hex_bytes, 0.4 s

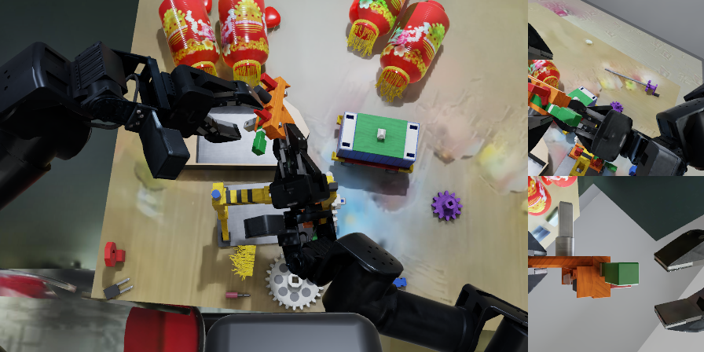R 39 838 278, -19 -12 97, 74 -67 7, 10. L -29 722 266, 79 61 1, -53 70 -47, 55. Camera 1162, 0 97 24, 100 0 0

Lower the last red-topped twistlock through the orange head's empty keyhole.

800800800800800800FFF7D08298207268029D679A
